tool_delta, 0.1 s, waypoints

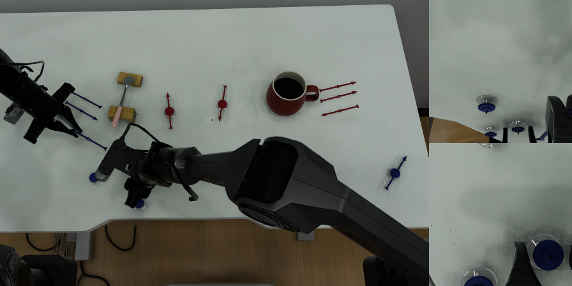R -170 837 231, -33 93 15, 42 0 91, 37. L -319 800 330, 44 87 -23, 48 -1 88, 8. Camera 855, -1 94 35, 100 1 0

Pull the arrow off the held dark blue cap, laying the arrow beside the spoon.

R501502483500500501501 L529501492501502502492
